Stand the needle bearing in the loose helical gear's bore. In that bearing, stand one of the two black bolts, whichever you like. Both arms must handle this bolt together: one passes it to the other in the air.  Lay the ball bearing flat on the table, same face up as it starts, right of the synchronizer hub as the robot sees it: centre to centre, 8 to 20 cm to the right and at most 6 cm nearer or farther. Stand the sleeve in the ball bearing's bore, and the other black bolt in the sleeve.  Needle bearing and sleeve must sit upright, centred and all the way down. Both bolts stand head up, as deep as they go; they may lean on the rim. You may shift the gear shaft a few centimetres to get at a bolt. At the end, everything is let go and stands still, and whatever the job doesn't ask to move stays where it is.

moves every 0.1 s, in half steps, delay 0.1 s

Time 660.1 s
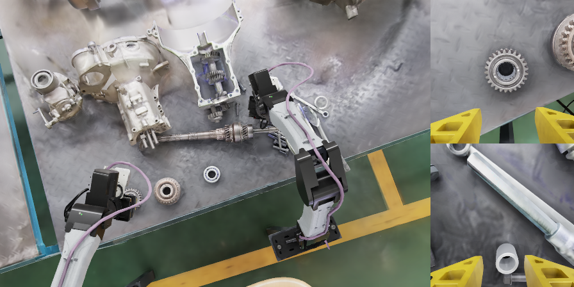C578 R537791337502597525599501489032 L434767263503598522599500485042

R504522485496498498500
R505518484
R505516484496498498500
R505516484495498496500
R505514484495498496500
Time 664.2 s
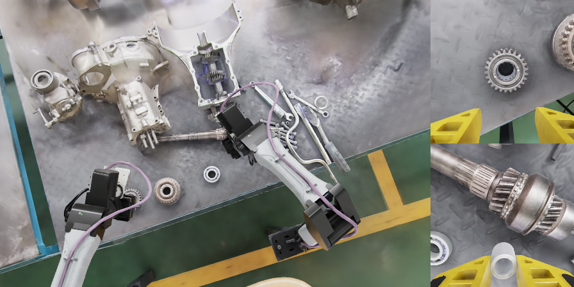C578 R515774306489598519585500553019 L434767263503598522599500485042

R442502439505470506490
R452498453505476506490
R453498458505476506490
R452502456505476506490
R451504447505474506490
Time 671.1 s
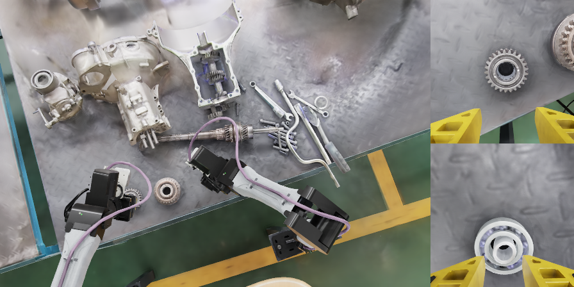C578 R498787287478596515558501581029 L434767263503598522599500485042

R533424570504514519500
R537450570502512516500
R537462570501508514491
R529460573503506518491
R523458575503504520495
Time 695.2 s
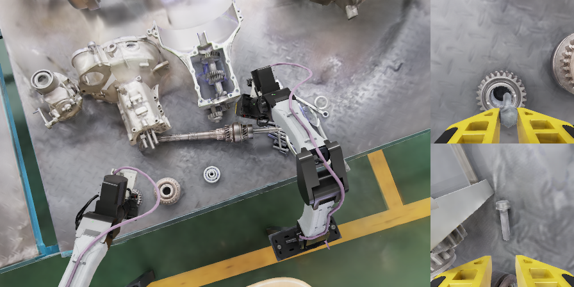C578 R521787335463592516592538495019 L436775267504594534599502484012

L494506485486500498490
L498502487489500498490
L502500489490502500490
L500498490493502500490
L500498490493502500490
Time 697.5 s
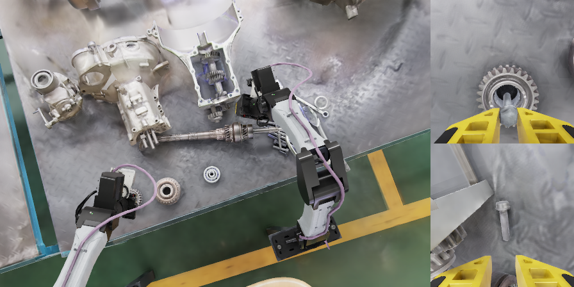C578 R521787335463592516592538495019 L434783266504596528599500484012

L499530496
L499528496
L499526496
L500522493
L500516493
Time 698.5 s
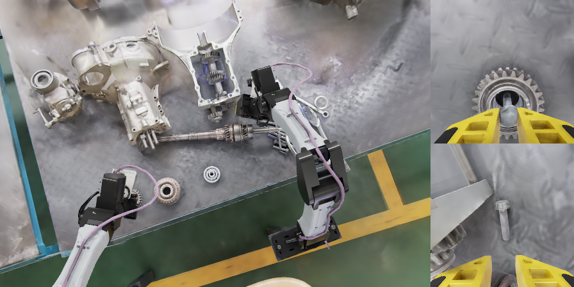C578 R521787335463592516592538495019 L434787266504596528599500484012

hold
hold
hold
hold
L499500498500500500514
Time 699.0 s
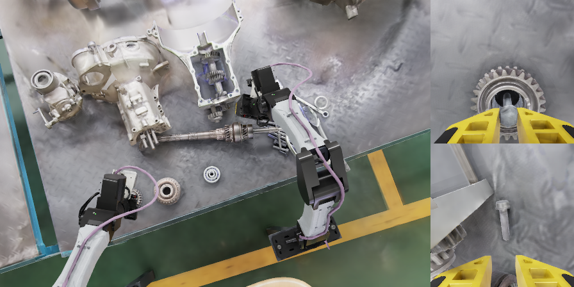C578 R521787335463592516592538495019 L434787266504596528599500484012

L499500498500500500510
L499500498500500500508
hold
hold
hold
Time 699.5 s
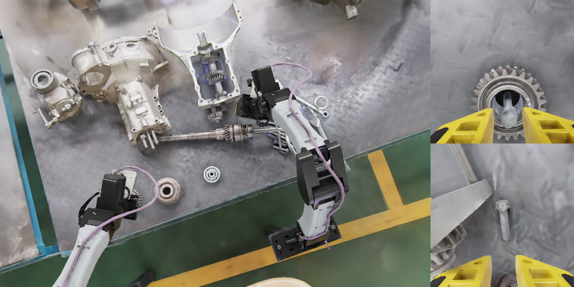C578 R521787335463592516592538495019 L434788265504596528599500484022

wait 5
R496514505 L502474499
R493530510 L502450499
R490540513 L500422497
R486538515 L501402502
R484524515 L502408499
R482510516507500502500 L499426488
R484502515508500501500 L497442482
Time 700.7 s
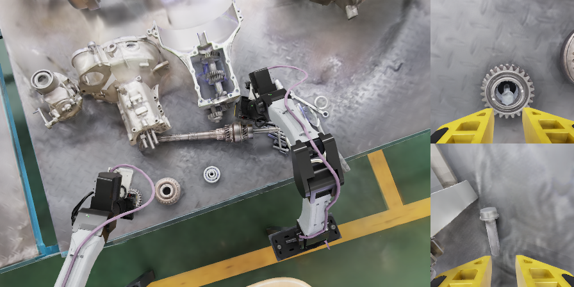C578 R521794335464592513593537493019 L434776266505595530599500484022

R488502514507500502500 L498448484
R490502513506502501500 L500450490
R491504512 L501452494
R492504509 L499456496
R492502509 L500458497
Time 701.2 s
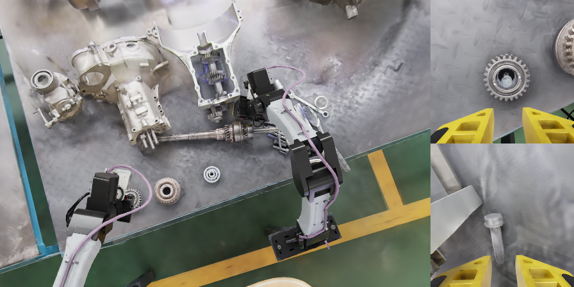C578 R519795336463592514592538494019 L434770263504596527599500484022

R492500509 L502464499
R492506509 L501468502
R490510510 L501474502
R492512509 L501474504
R492510509 L501474504
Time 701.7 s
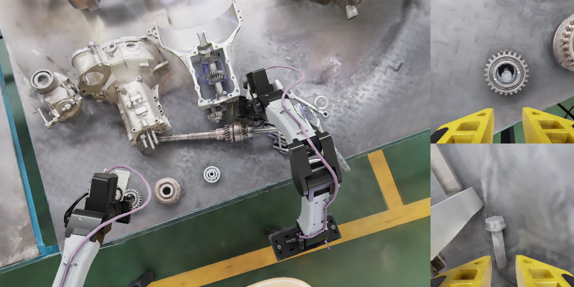C578 R519796336463592514592538494019 L434768262504597526599500484022

R494504509 L502474506506500498500
R494504509 L502476506
R495504506 L502486503
R495504506 L500496500
R495504506
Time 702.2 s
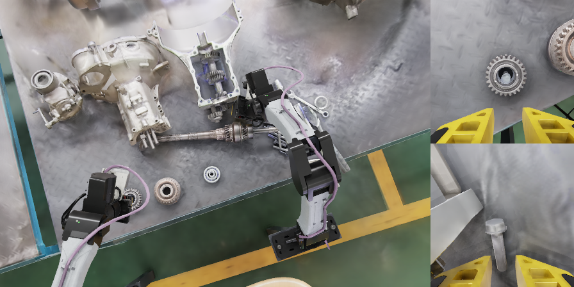C578 R519797337463592515592538494019 L434765263505596529599500484022

R495504506
R498504504
R501504502
R503504500
R502504499
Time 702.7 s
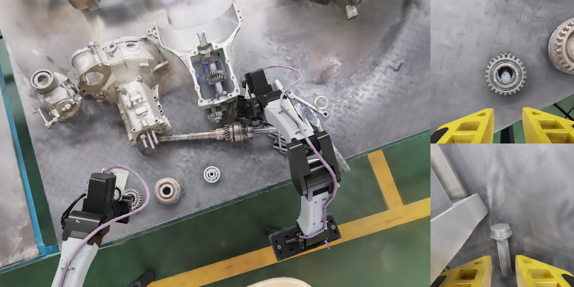C578 R518797338463591516592539494018 L434765263505596528599500484022

R502504499
R502504499
hold
R502504499
R502504499
hold
R502504499
R502504499500498500495
R502506499500498500495
R502506499500498500494
R503504498
R503504498
R505504496
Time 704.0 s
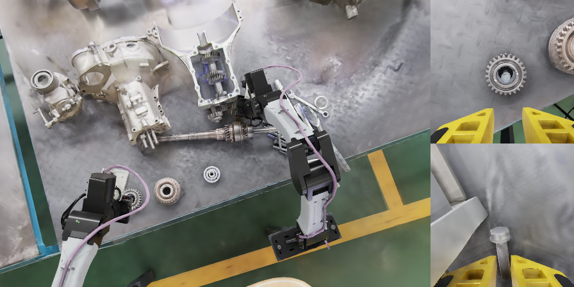C578 R518797338463591517592539495011 L434765263505596528599500484022

R505504496498500501495
R504504495498500501495
R504504495497500500495
R504504495497500500495
R505504494497500500495
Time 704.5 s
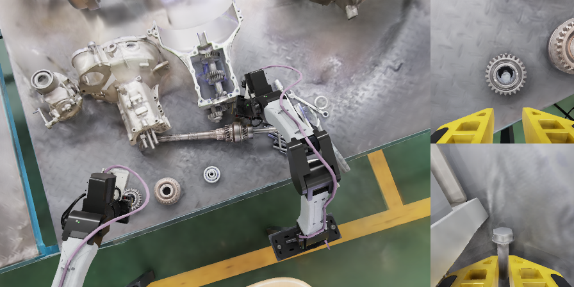C578 R518797338462591517592539495007 L434765263505596528599500484022

R505502494497500500506
R505502494
R505502494
R505502494
R505504494
R505502494
R505502494
R505504494
R505502494
R505502494
R505504494
R505502494
R505502494
R505496494 L517494510496494495506
R505488494 L536486521493490490506
R505480494 L556474535488484481500
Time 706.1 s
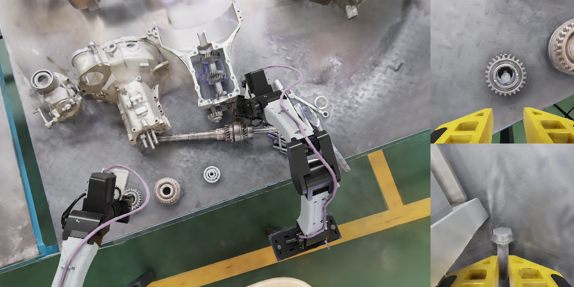C578 R518797338462591517592539495007 L434765264505596528599499485025

R505470494 L574462542488480477500
R504468495 L563468528487482480500
R503456498 L566472521483480478500
R503444498 L566474518480478477500
R503440500 L564474519480478477500
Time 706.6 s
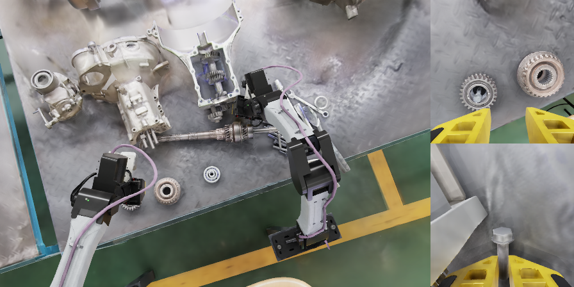C578 R518797337463592515592538494007 L446759274515596523599485497027

R499424496506498501500 L571472522480478477500
R497408492510498500500 L573470521479476476500
R494400492513498500500 L569472519480480477500
R485398494521496502500 L572472519479478476500
R481404492527494500500 L574472519476478475500
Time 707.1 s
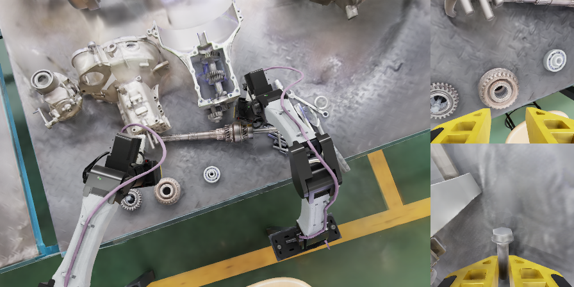C578 R519792334466593513594535494008 L458753282526595519595471511027

R484418492527494500500 L570474517478480477500
R484424495529494498500 L575476517476480475500
R481422502533494500500 L576478515475478476500
R482424499531494502500 L571478515476480478500
R474414479538490497500 L575500514475478476500
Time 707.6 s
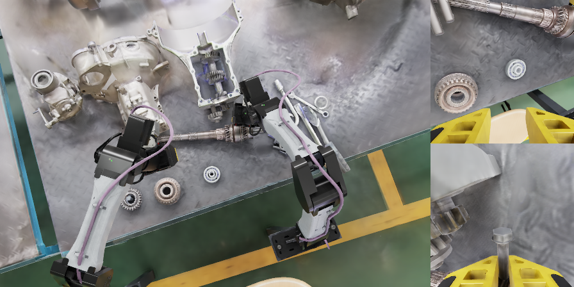C578 R518789330470593520595530500008 L470748290537591517588460524027

R468408461542486493500 L578522507471476474500
R470414463536486495500 L564528502474480479500
R468414454537484492500 L546518501484488485500
R472420453542486489500 L529502498493494490500
R471412452552486486500 L519494498498496494500
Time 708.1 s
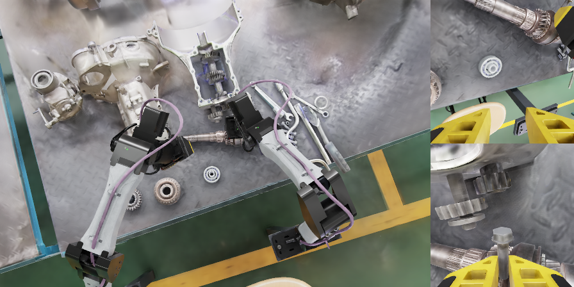C578 R512781320475590535596521516008 L479751293546588511580453539027

R470400453559486486500 L515494496
R470392463563486488500 L514496495
R468388471567488490500 L512496493
R470386473567490493500 L511498494
R468386471567490493500 L509498496
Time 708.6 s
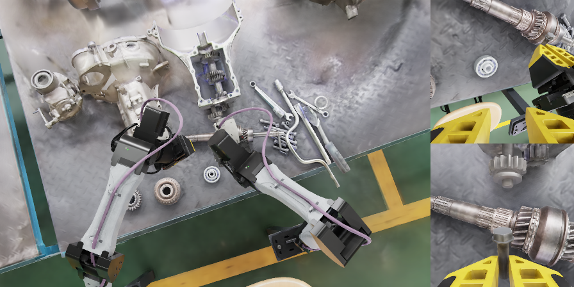C578 R505773305480581555593499536008 L481751293547587511578453540027

R470384470568490494500 L503498498
R470384467566490495500
R471384464566492495500
R471386464563494498500
R481400482551500505500
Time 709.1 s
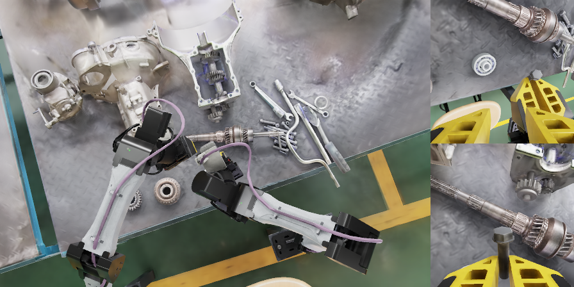C578 R498765294479565573585475546008 L481751293548587510578452540027

R481424492549500506500
R478442497546500505500
R475450496542498506500
R470458503536498508500
R475462514532500513500
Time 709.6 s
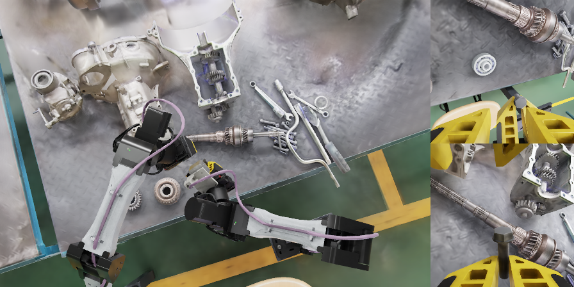C578 R494763288478548585577455545008 L481751293548587510578452540027

R480462520528500514500
R479462516525500516500
R476456515523500518500
R476456515522500519500
R478460514520500517500
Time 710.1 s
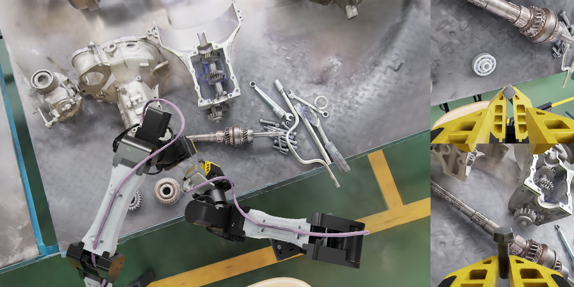C578 R492766290477540589574448542008 L481751293548587510578452540027

R480460513518500517500
R483454510514502519500
R484450509513502520500
R489448508511504522500
R490452507507504520500
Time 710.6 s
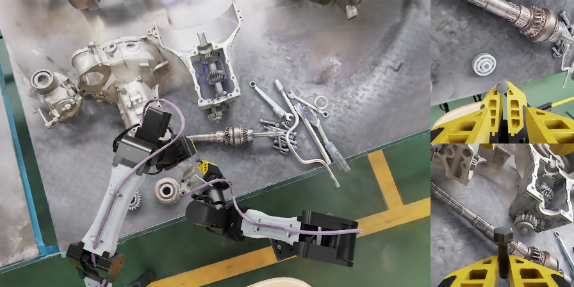C578 R491767291475535590573445541008 L481751293548587510578452540027

R490454507507504520500
R492454506506504518500
R492456506506504518500
R494462505504502515500
R492466503504502512500
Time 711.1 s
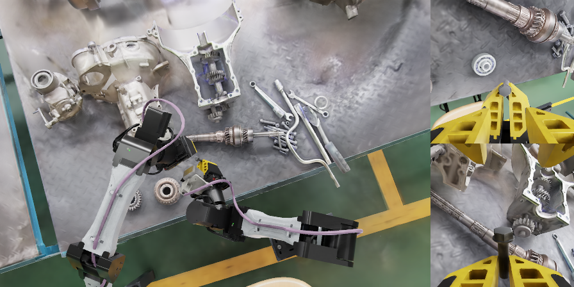C578 R491765291475533591575447540008 L481751293548587510578452540027

R492474503502502509500
R494486502
R497496500
hold
R502504499
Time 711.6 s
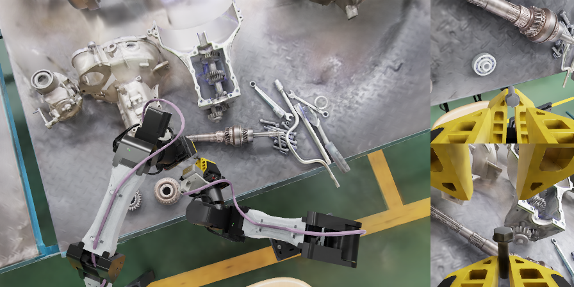C578 R489761292474530592578450538008 L481751293548587510578452540027

R502504499
R502504499
hold
hold
hold
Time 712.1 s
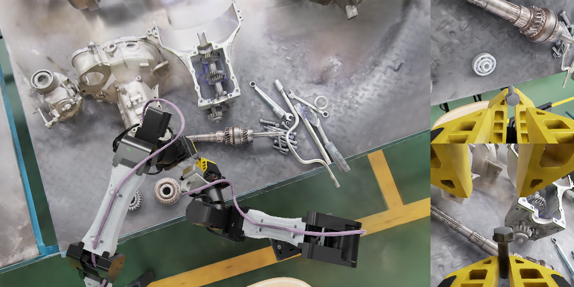C578 R490761292475530592578450538008 L481751293548587510578452540027

L511510502
L520518500
L521522502
L523530500
L517534502
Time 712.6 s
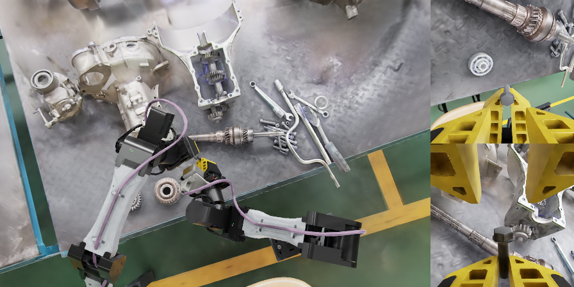C578 R490762292475530592578450538008 L484751292548587511578452539027

L514534505
L514530505
L512534506
L511538504
L508536504
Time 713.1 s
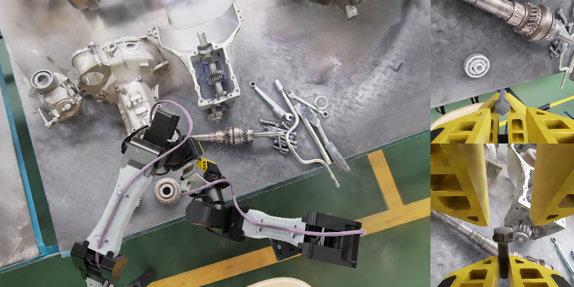C578 R490762292475530592578450538008 L486754293549587511578451539027

L505530504
L502526503
L501526502
L500526500
L500526500
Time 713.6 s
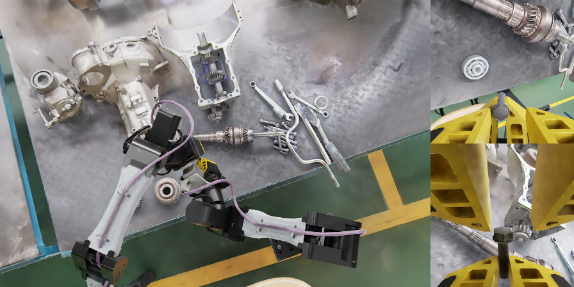C578 R490762292475530592578450538008 L487755293549586512578451539027

L500522500
L500516500497500502472
L501512502498500501472
L501510502497502500489
L501510502497502500489
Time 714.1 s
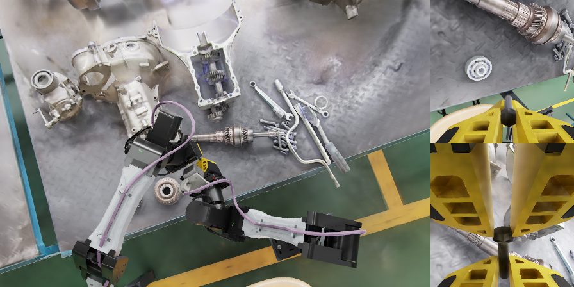C578 R490762292475530592578450537008 L486756293548587511578452540011

L501508502497500500489
R496498501 L500506503
R494496499 L500504503
R494496499 L500504503
R494496499 L498504501
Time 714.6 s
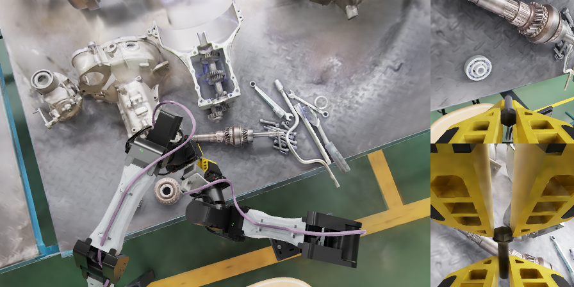C578 R490762292476531592578449537007 L487757293548587510578452540011

R494496499
R494496499
R494496499
R494496499
R494496499
R494496499
R494496499
R497496500
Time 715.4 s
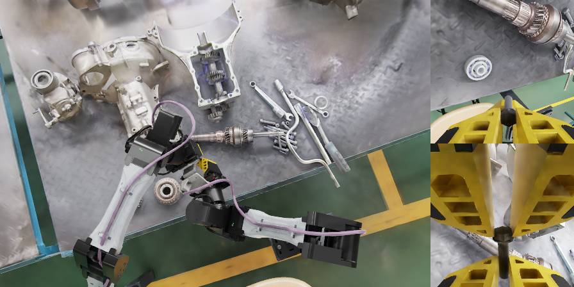C578 R490762292475531592577449538007 L487757293548587510578452541011

R497496500
R497496500501498504514
R497496500501498504511
R500500500500500503507
R515514504498504491500 L502484496
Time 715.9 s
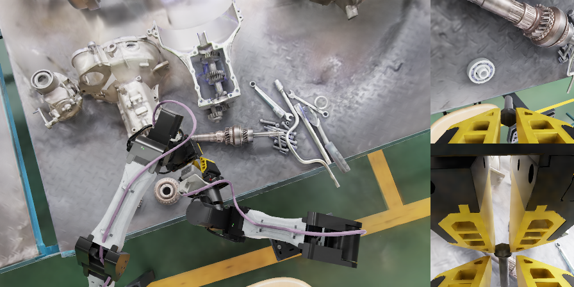C578 R487759291471528592579453539019 L486760294547588509578454542011

R521522504498506487500 L502474496505502496490
R520522503498506487500 L501474494505502496490
R533514488498506487500 L488454491
R546504471497504490500 L477432490
R571494485486510495500 L469418488510512503490
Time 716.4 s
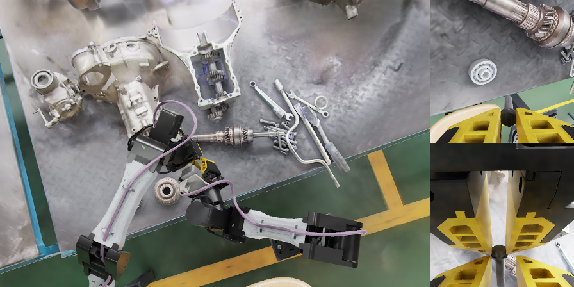C578 R488759291471529591579453540019 L486760293546588508579455541011

R588492504476516498500 L468408487518524507490
R586504518474518495500 L466426488517526510490
R586516525467516492500 L471474482512528516490
R582518526461514494500 L482512479510530520490
R572512523462512496500 L488528481510528520490
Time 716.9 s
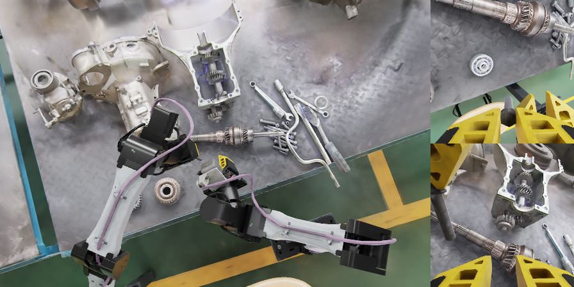C578 R502755292478538590584461537019 L484748292545589511585454524011

R572506523460510500500 L498538484513530520490
R573508521457510500500 L510532490519532518490
R568512517460508500500 L515516496522530513490
R569508516458508501500 L516510501525532514490
R568508514457506502500 L515510504527532512490
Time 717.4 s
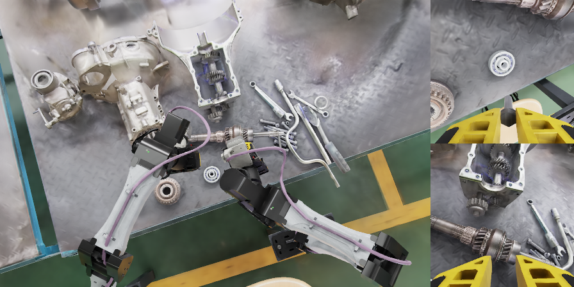C578 R517752300486555582590472534019 L485759288535593505593465506011

R562508513458506501500 L511510504526530511490
R564506512457504502500 L514514502524530512490
R563506511455502504500 L515516504525532514490
R558506507458500501500 L515512506526530511490
R559508509457502502500 L515514504525532514490
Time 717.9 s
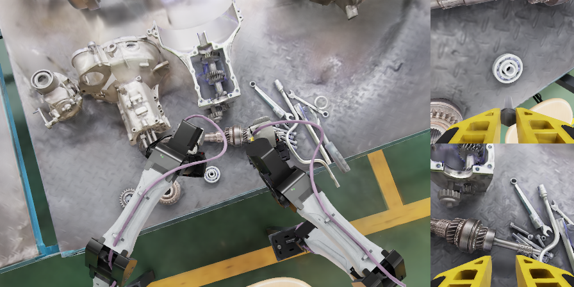C578 R533749307491570571595485527019 L488766287528596508595473484011

R559512509452500503500 L515516506525532514490
R552516506455500504500 L513510508526530511490
R552512506456500505500 L513512508524528512490
R540512500459498506500 L512510509523526510490
R534512499462496506500 L511504512522522509490
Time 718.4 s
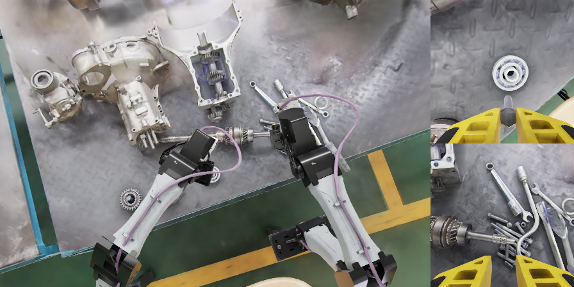C578 R546747314494582557598494520019 L492774285522597511591483463011

R530512497466498505500 L508502511520520507490
R520514490471496504500 L504498509516514505490
R508514487477494502500 L504500509516514505490
R500516483483492500500 L504498509515514506490
R496516485486494501500 L504498509515514506490
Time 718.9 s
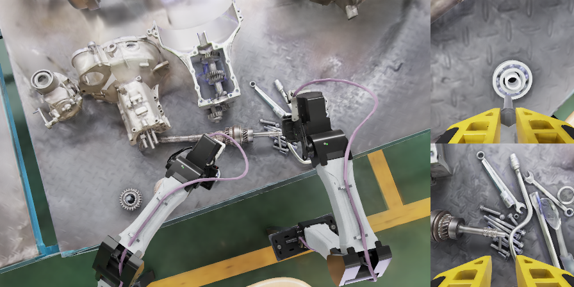C578 R552746315492588546598499519019 L494779285519597516586492450011

R496514488488494501500 L503498508514514505490
R497512490490496500500 L502504506514514505490
R498512491490496500500 L502504506512512506490
R500510493490498500500 L503498508512510503490
R499508496493498500500 L503490510511506502490
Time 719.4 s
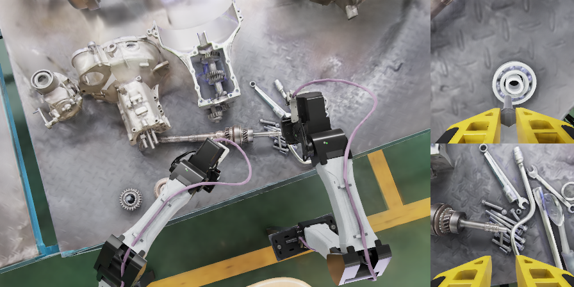C578 R552747314492590543598499520019 L494781285517597518582497443011

L499490508508504501490
L499486508507500500490
L500486507507500500490
L499486506
L498486504
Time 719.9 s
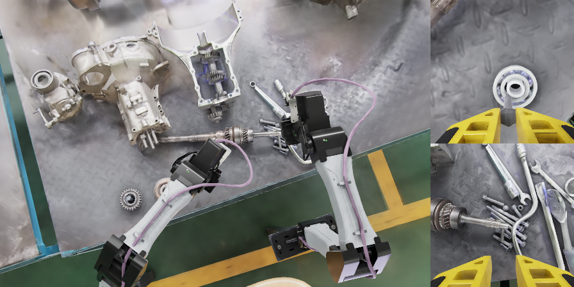C578 R552748314491591540598500521019 L495782286516597520580499441011

L498486504
L500484503
L501486504
L501492502
hold
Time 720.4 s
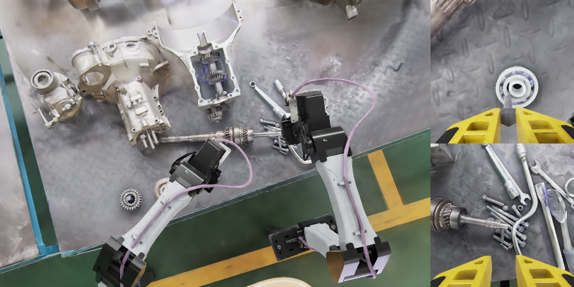C578 R552748314491591541598500521019 L494780286517596522581500441011

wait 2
L508504497
L514504495
L514504495
L513508498
L510512500
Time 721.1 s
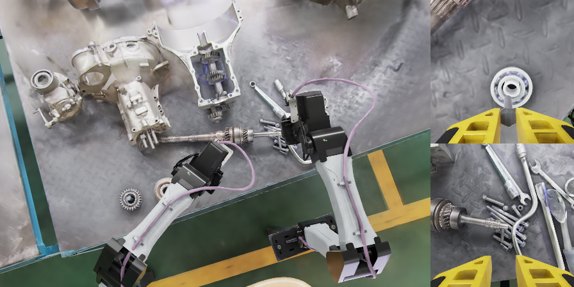C578 R552748314491591541598500521019 L496780285517596523580500439011

L510514503
L507518502
L505522504
L502522503
L501524502
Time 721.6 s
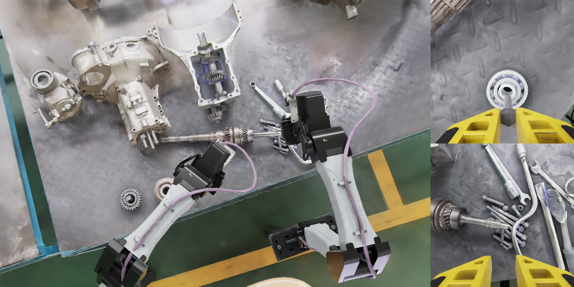C578 R552748314491591541598500521019 L497780285518596524579500439011

L500524500494496502490
L499524498494496502490
L499524498494496502490
L499524498494496502490
L499524498494498502490
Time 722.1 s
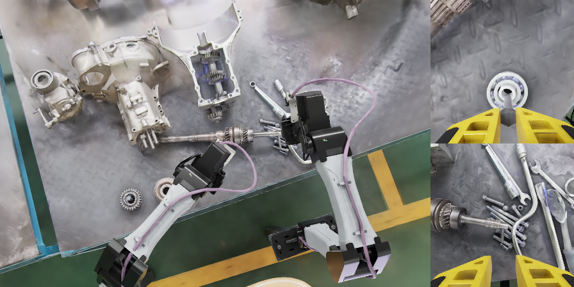C578 R552748314491591541598500521019 L498780286518595524580500440011

L499524498
L499518498
L500508500
hold
hold
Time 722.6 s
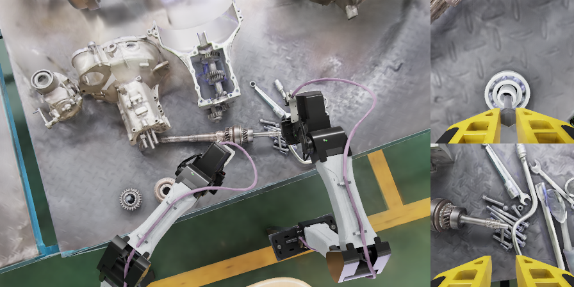C578 R552748314491591541598500521019 L497783285516596522580500440011

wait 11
L499502498
L496506498
L496508498
L498512497
L498514497
L498516497
L498522497
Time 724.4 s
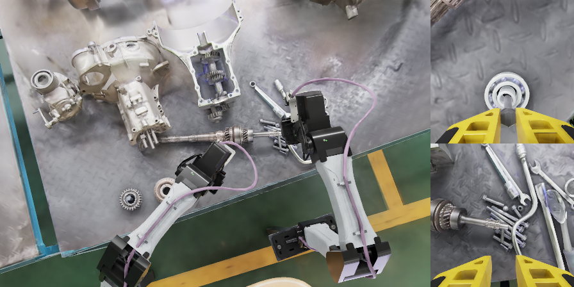C578 R552748314491591541598500521019 L498783285517596522580500440011

L498526497
L498530497
L496532495
L496534495
L496538495
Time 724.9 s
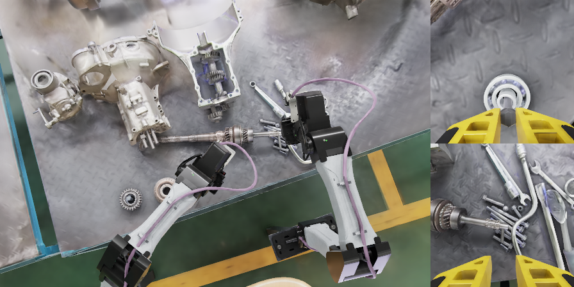C578 R552748314491591541598500521019 L498784286517596523580500440011

L496538495
L496532495
L496526495
L495520496
L496520495
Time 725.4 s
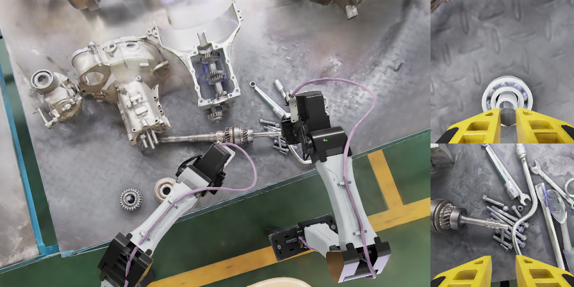C578 R552748314491591541598500521019 L498787286517596523580500440011

L495520494
L495520494
L496516495
L496514495
L495514494
